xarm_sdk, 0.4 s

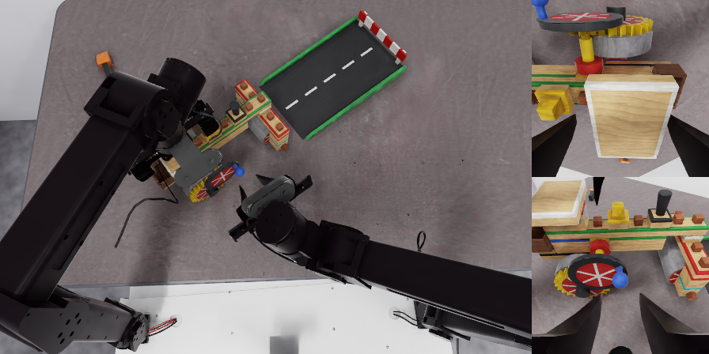R 254 50 142, 71 47 -52, 55 -84 0, 36. L 328 189 175, 21 12 -97, -58 82 -3, 87. Camera 76 32 765, 30 -1 -95, -5 -100 0
right.set_servo_cartesian([254.0, 50.0, 141.6, -179.8, -58.5, 32.9])
right.set_gripper_position(339)
left.set_servo_cartesian([327.7, 188.7, 174.7, -178.4, 13.9, -144.3])
left.set_gripper_position(808)

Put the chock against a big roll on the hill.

right.set_servo_cartesian([254.0, 50.1, 141.8, -179.8, -58.6, 32.9])
right.set_gripper_position(330)
left.set_servo_cartesian([325.5, 193.4, 174.6, -179.4, 14.6, -144.6])
left.set_gripper_position(821)
